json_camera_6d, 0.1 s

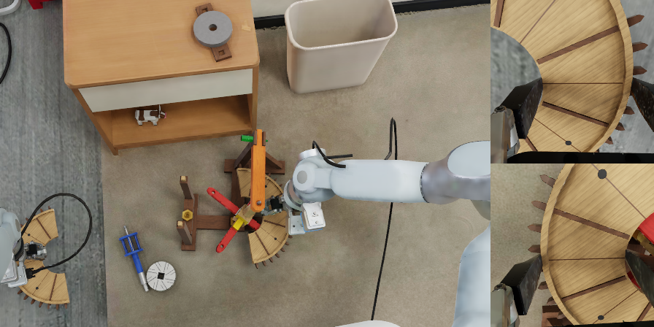R 81 124 1404, -23 31 92, -96 10 -27, 74. L -542 246 1369, -13 37 92, -95 21 -22, 74. Camera 1443, 0 -34 -94
{"right": {"position": [0.081, 0.124, 1.404], "rotation": [0.173, 0.946, -0.274, -0.957, 0.096, -0.274], "gripper": 0.074}, "left": {"position": [-0.542, 0.246, 1.369], "rotation": [0.272, 0.906, -0.324, -0.953, 0.207, -0.222], "gripper": 0.074}}

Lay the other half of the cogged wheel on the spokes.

{"right": {"position": [0.081, 0.124, 1.404], "rotation": [0.173, 0.946, -0.274, -0.957, 0.096, -0.274], "gripper": 0.088}, "left": {"position": [-0.536, 0.243, 1.365], "rotation": [0.271, 0.906, -0.324, -0.953, 0.205, -0.223], "gripper": 0.032}}
